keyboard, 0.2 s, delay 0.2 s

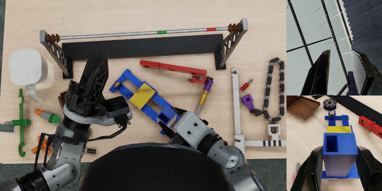R 57 725 84, -66 49 56, 65 0 76, 37. L -71 515 156, 38 -48 79, -37 70 61, 27. Camera 821, 0 98 18, 100 0 0

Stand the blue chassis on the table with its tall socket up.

R> x37 L> r1 x1
